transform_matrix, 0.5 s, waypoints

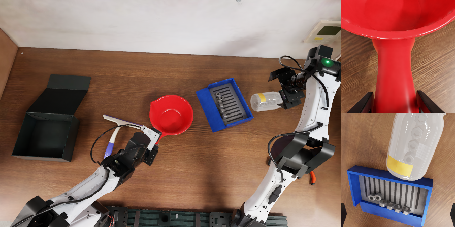R 471 -388 176, 25 13 -96, -88 -38 -28, 95. L 271 77 69, 55 -33 -77, -49 -87 2, 38. Camera 59 0 901, 38 1 -92, 5 -100 1
right matrix: 0.404 -0.880 0.251 0.471 -0.915 -0.381 0.135 -0.388 -0.023 -0.284 -0.959 0.176; gripper: 0.095
left matrix: 0.673 -0.490 0.554 0.271 -0.366 -0.871 -0.326 0.077 0.642 0.017 -0.766 0.069; gripper: 0.038

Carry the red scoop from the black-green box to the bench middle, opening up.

right matrix: 0.230 -0.961 0.153 0.485 -0.972 -0.222 0.072 -0.405 -0.035 -0.166 -0.986 0.119
left matrix: 0.670 -0.490 0.558 0.272 -0.364 -0.871 -0.328 0.077 0.647 0.017 -0.762 0.067; gripper: 0.000
